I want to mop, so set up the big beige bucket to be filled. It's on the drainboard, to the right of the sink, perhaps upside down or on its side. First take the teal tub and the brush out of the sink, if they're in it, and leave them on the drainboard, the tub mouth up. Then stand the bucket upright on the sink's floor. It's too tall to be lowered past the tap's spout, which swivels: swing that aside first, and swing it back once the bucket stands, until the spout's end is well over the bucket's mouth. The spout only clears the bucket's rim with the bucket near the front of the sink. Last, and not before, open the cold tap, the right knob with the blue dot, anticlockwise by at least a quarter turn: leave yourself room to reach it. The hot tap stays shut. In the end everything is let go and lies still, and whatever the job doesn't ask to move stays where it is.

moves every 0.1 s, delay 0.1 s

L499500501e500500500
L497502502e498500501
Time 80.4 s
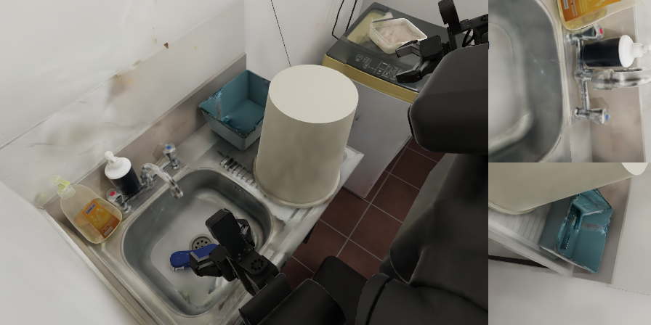C554 R604629423421557523527499596107e676641354 L482661312444556561574500567107e561658228

L495504504500501501500e497501502
L492505506500502501500e495501502
L492507510499503501500e492502504
L488508511498503503500e491503506
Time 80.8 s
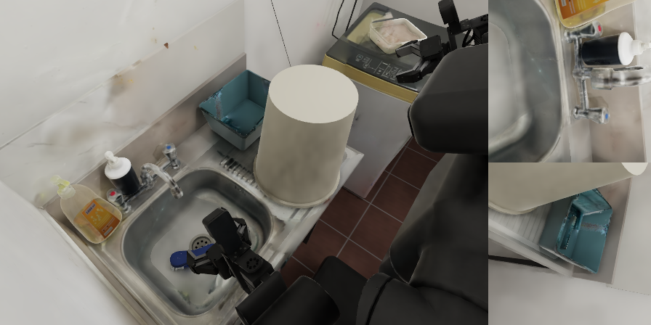C554 R604629423421557523527499596107e676641354 L480662314445556562575501566107e560658228

L489509515498505503500e491503506
L489512516498506503500e489502506
L488512518497507504500e488502506
L490515519495508505500e487502507
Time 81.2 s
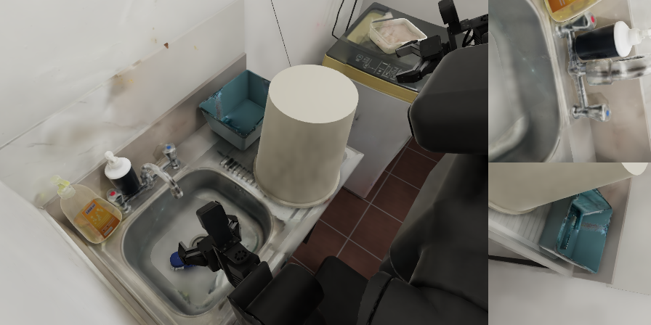C554 R604629423421557523527499596107e676641354 L475666319446555564579507561107e556659231

L492515521493509506500e486502508
L494517521491511507500e485502508
L496517522490513507500e485502509
L499520521489514507500e485501509
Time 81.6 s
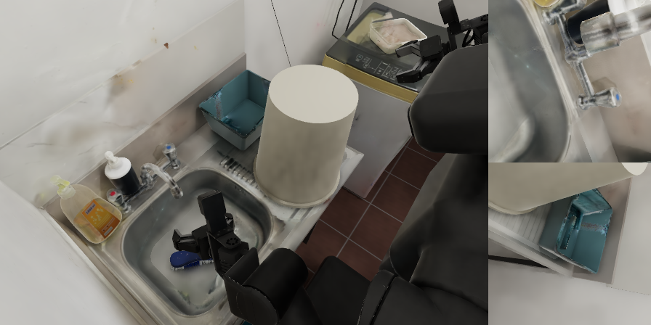C554 R604629423421557523527499596107e676641354 L471673327450557565586521547107e550660234

L501521521487514508500e485501508
L503524519484515509500e484500508
L506524518483517509500e484500508
L506526514481517509500e484499508
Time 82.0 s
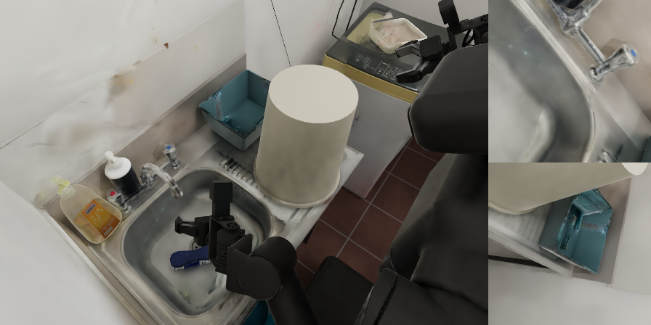C554 R604629423421557523527499596107e676641354 L472682334456565562589539522107e544660237

L506527509480516509500e485499508
L507527506479515508500e485499508
L507526501478514508500e486498507
L505525498478514509500e486498507
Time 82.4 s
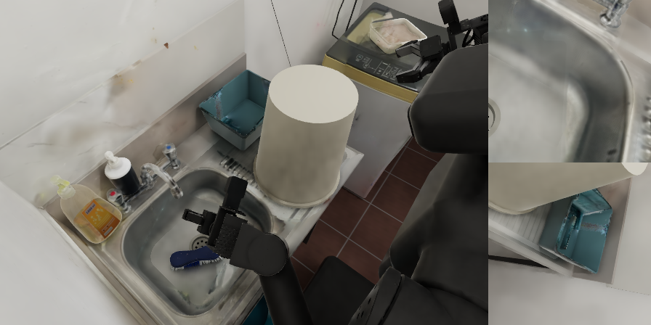C554 R604629423421557523527499596107e676641354 L475693337460577550585551488107e539660240

L503524494478513509500e488498506
L501522491478511508500e488498506
L500519490479509507500e489498506
L499515489481508507500e490498505
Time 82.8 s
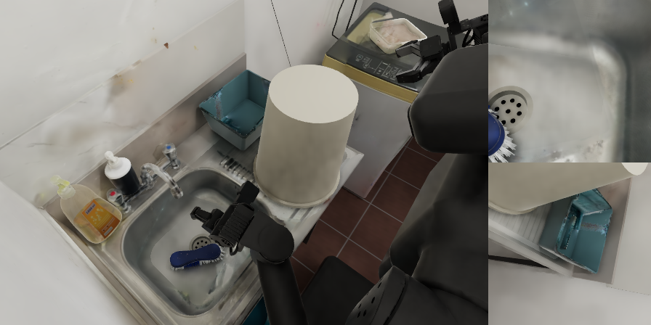C554 R604629423421557523527499596107e676641354 L476703333457586528573551454107e534659243

L498512488483507507500e491498504
L497510489485505506500e492498503
L497508491488504505500e494498503
L497505493491503504500e496499502
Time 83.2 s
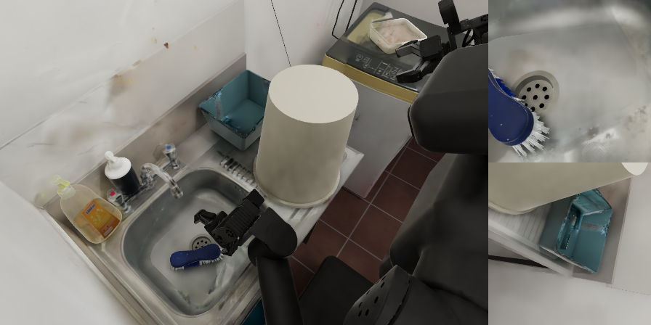C554 R604629423421557523527499596107e676641354 L475707329452587514565546440107e531659244

L498503495495502502500e498499501
Le499500500
hold
hold
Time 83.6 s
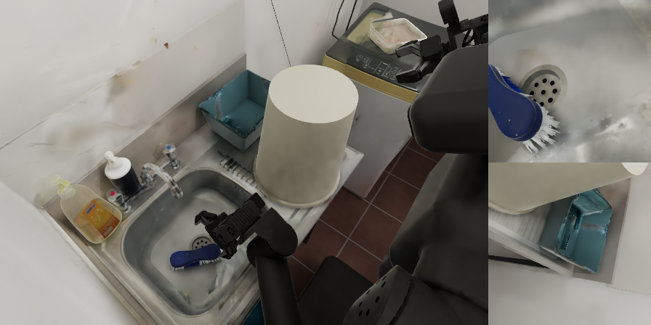C554 R604629423421557523527499596107e676641354 L475708327450586510563543435107e530658244

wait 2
L500505498494505498493
L500509497489511495493
L498510497487514495488
L496509497488514496492
L497510497488513495488
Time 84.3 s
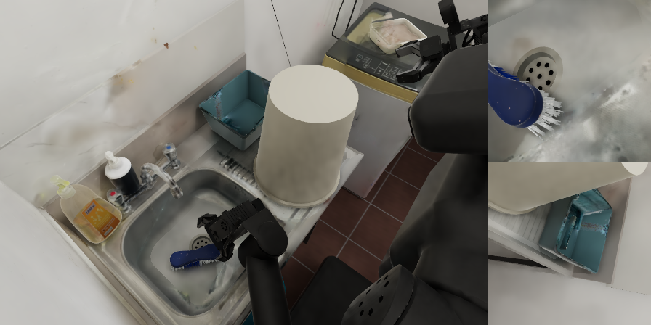C554 R604629423421557523527499596107e676641354 L476712326457590504554529420097e524656244

L497509496487513495492
L497509497487514495488
L497509498488514495491
L495512498491510497489
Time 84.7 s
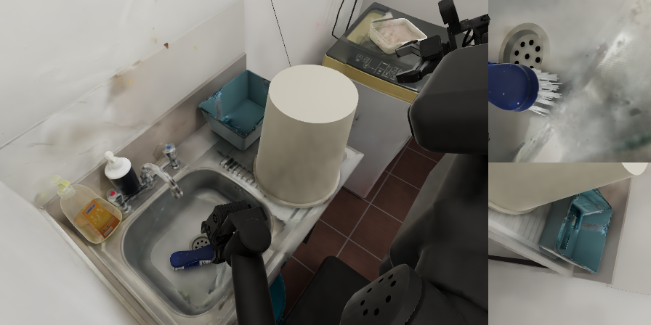C554 R604629423421557523527499596107e676641354 L476717325465594494537508408083e517653246

L493516497493507498493
L493521497496503499494
L492521499
L496514500
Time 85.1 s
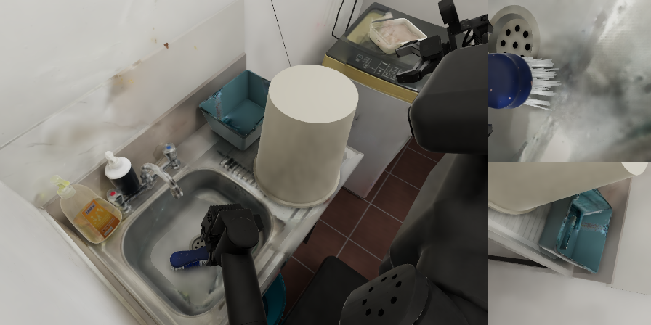C554 R604629423421557523527499596107e676641354 L473724323467594490530500405074e514651249

L499505500500500499486
L500501502501501500493
L500500501500500500486
L500500500500500500486
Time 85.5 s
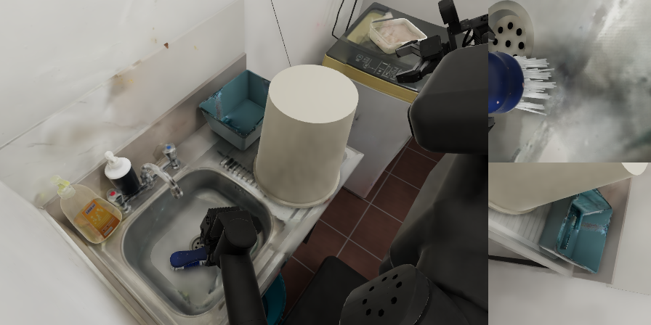C554 R604629423421557523527499596107e676641354 L472727323467594490530500404063e515652250

L500500500500500500486
L501500501500500500486
L501500501500500500486
L501500500500500500486
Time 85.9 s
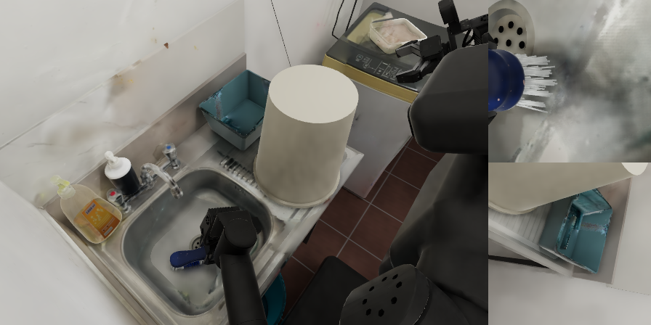C554 R604629423421557523527499596107e676641354 L472727323467594490530500405048e515652250

L500500500500500500486
L500500500500500500493
L500500500500500500493
L501493505500503500493
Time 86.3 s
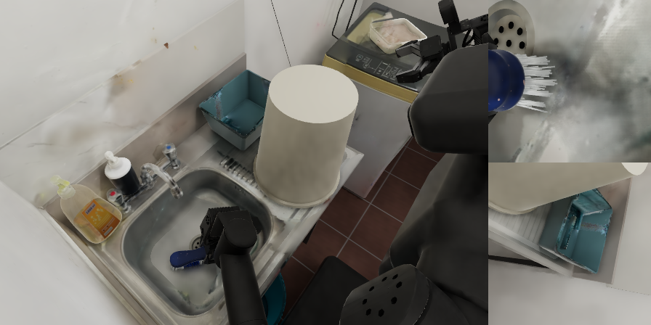C554 R604629423421557523527499596107e676641354 L472727323467594490530500405046e514652250

L501486510500505500490
L499481514501506500490
L498480514501506500490
L497488508500503501490
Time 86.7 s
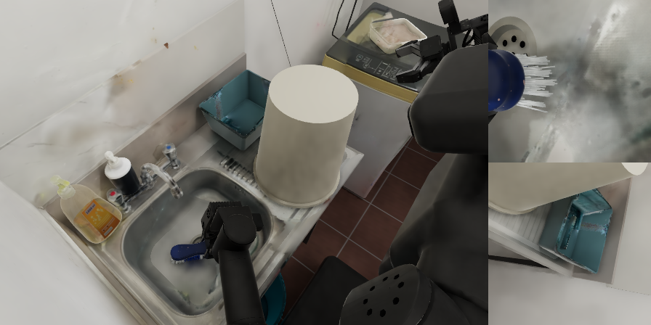C554 R604629423421557523527499596107e676641354 L473722327467594492523499403046e513651250

L498495504
hold
hold
hold
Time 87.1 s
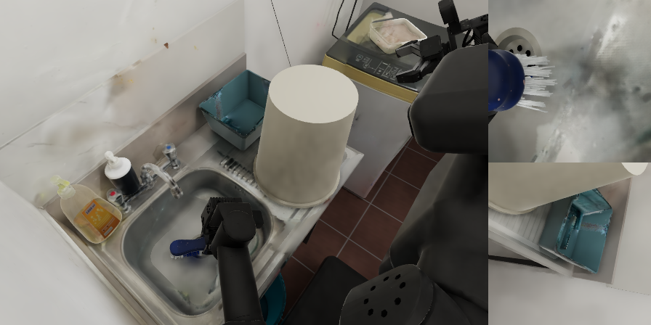C554 R604629423421557523527499596107e676641354 L473720328466594492521500402046e512650251

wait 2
L507482515503506502490
L514464530506511505490
L518456539508514506490
L518458537507514506490
L515462534505515505490
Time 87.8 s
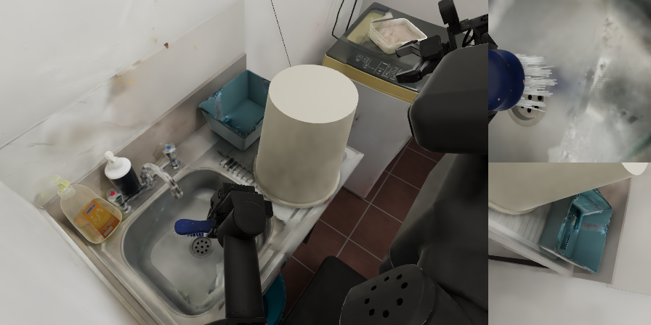C554 R604629423421557523527499596107e676641354 L478707339460592504507508401046e510649252

L514466532503516504490
L509473527500517502490
L507478525498519501490
L503479523497519501490
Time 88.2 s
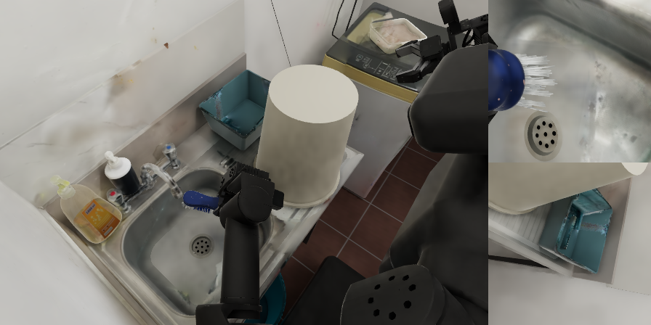C554 R604629423421557523527499596107e676641354 L484695351460590516482509402046e506646257

L503480523497519501490
L502480523497519501490
L503480523496519501490
L502482525497518501490
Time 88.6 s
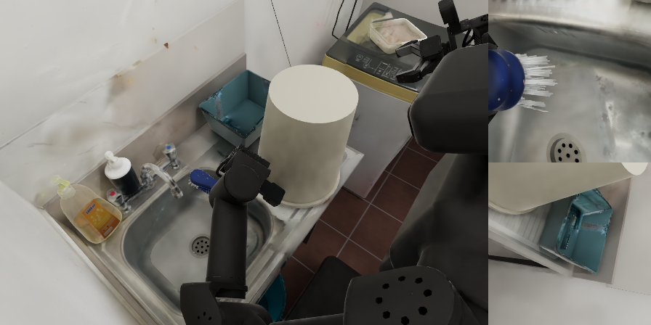C554 R604629423421557523527499596107e676641354 L486688359465591522456504411046e500639265

L503485527497518501490
L503490530497519500490e489473532
L503494534498519499490e492470537
L500497536497518500490
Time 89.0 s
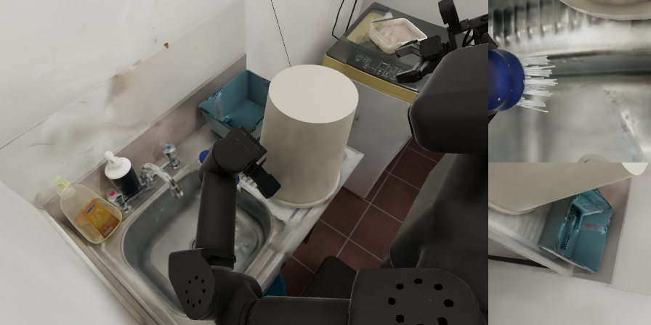C554 R604629423421557523527499596107e676641354 L489685371473592527433501426046e497630276

L502501537497517499490
L501500526498511500490
L500503519499508500490
L502509521499510499490
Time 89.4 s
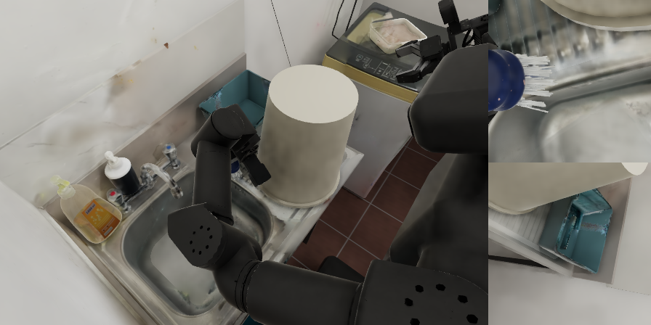C554 R604629423421557523527499596107e676641354 L489686383480594529419500442046e497621291

L501515515498506500490
L500516509
L501512503500500500514
L501504500500500499514
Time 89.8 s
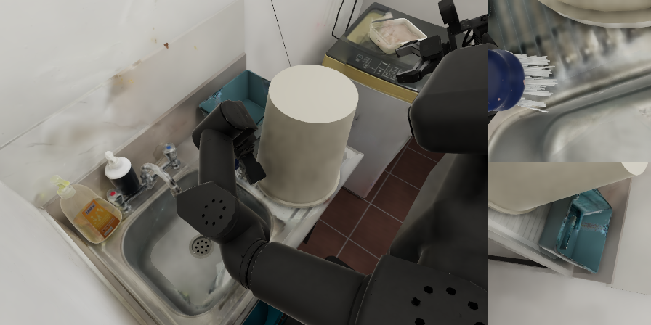C554 R604629423421557523527499596107e676641354 L490692388482594529415500447048e501617298

L501501500500500499510e498496500
hold
L498501498
L499501498
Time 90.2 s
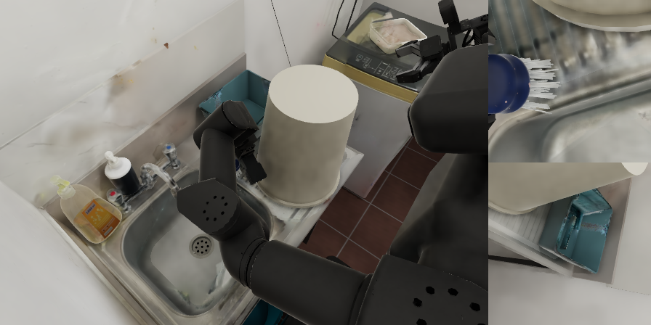C554 R604629423421557523527499596107e676641354 L490692388482594529415500447058e501617298

hold
L503485497
L505470493
L504462494
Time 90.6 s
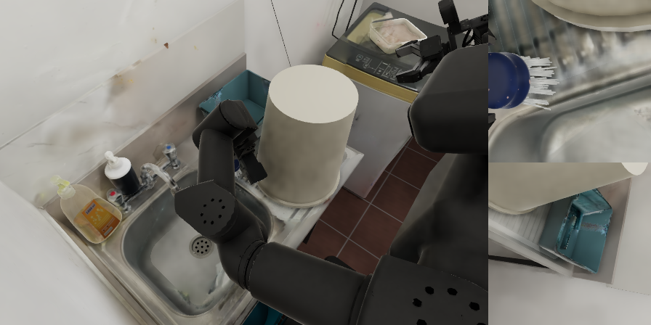C554 R604629423421557523527499596107e676641354 L491686386482594528415500447058e499616297

L503461494
L502476497
L499491500
L500500499
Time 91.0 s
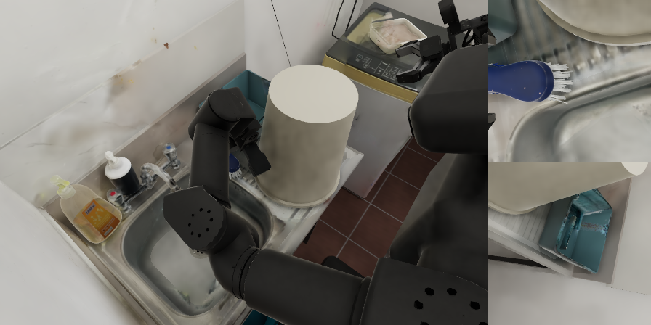C554 R604629423421557523527499596107e676641354 L492676385482594529415500447058e496615294

hold
hold
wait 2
L499482484496496503500
L498463468492492505500
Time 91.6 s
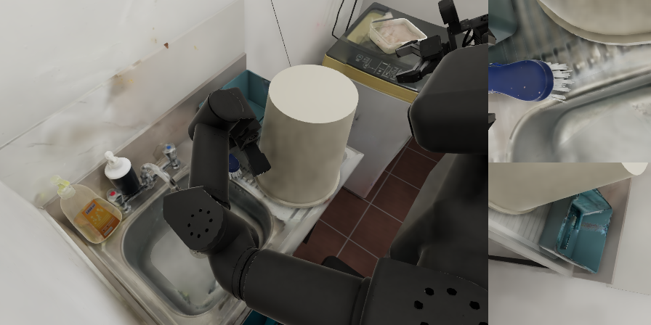C554 R604629423421557523527499596107e676641354 L492675383481594527416499446058e495615293

L498455465492492505500
L496456465492492505500
L490458466493492505500e480475481
L484459468494493505500e478467480
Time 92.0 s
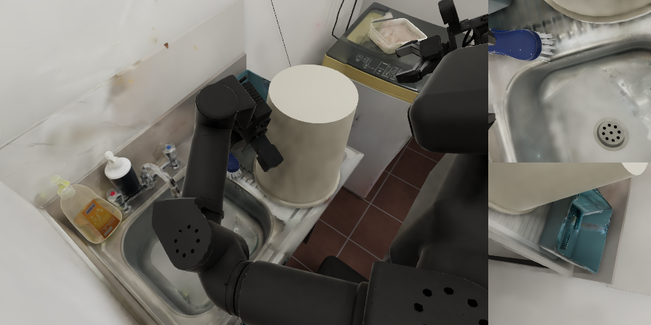C554 R604629423421557523527499596107e676641354 L491657367473596510424486436058e490611285

L470461468494494506500
L466464470495495505500
L466472475497496504500e486464481
L467476481498497504500
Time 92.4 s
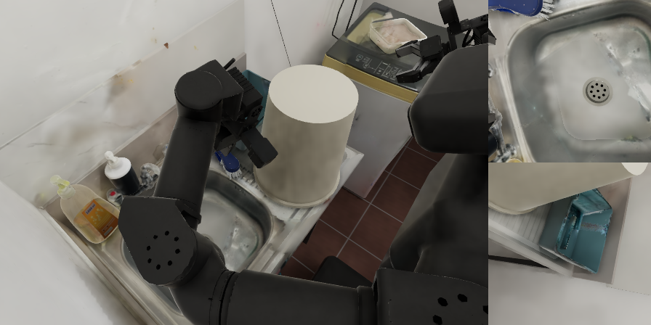C554 R604629423421557523527499596107e676641354 L481645355468595501429477433058e484601279

L469480483498498503500
L479487489
L479488488499498501505e496474491
L474485485498498501505e496469490
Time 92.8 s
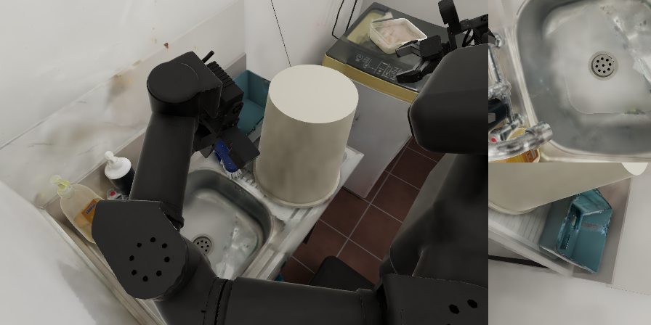C554 R604629423421557523527499596107e676641354 L472639349467594498431474433059e481592274

L465478482498496504500
L477485489499497502500
L480495491
L478500490499499501500e500483495
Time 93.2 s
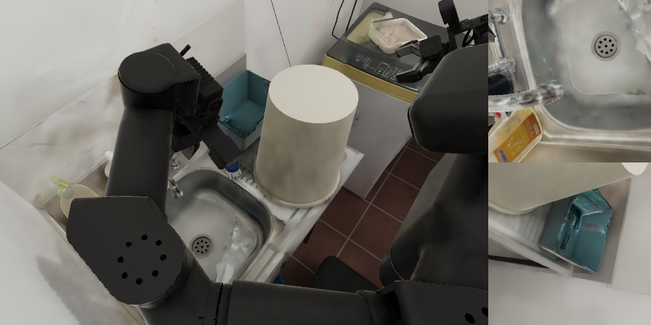C554 R604629423421557523527499596107e676641354 L462634344464593495434471431062e480585271

L481509492499498501493e500483496
L484513494499499502493
L489518497500500501486
L492521498500499500487
